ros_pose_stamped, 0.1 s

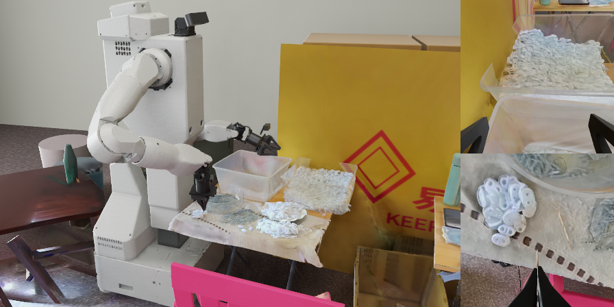R 253 -209 64, -5 18 -98, 99 16 -2, 1. L 441 247 181, 93 1 -37, 0 -100 -1, 89. Camera 893 -1730 902, -31 89 -34, 94 33 0
right_pose: {position: {x: 0.2531, y: -0.2093, z: 0.0638}, orientation: {x: -0.646, y: -0.758, z: -0.053, w: 0.077}}
right_gripper: {position: 0.0007}
left_pose: {position: {x: 0.4413, y: 0.2469, z: 0.1808}, orientation: {x: -0.827, y: 0.003, z: -0.562, w: 0.005}}
left_gripper: {position: 0.0892}

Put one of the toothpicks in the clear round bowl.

right_pose: {position: {x: 0.2559, y: -0.1964, z: 0.0894}, orientation: {x: -0.628, y: -0.764, z: -0.091, w: 0.120}}
right_gripper: {position: 0.0000}
